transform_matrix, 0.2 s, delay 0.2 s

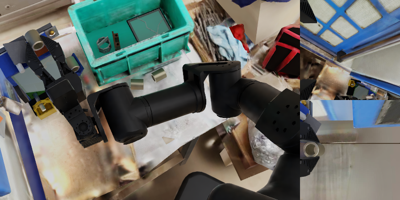R 614 -229 275, 88 -48 -1, -48 -88 0, 29. L 265 227 540, 56 -11 -82, -18 -98 1, 108. Camera 178 19 1032, 16 -31 -94, -88 -47 0
right matrix: 0.009 -0.481 0.877 0.614 -0.002 -0.877 -0.481 -0.229 1.000 0.003 -0.009 0.275; gripper: 0.029
left matrix: 0.808 -0.176 0.562 0.265 -0.137 -0.984 -0.110 0.227 0.572 0.012 -0.820 0.540; gripper: 0.108

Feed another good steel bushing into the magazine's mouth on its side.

right matrix: 0.006 -0.485 0.875 0.618 -0.005 -0.875 -0.485 -0.231 1.000 -0.001 -0.008 0.276; gripper: 0.000
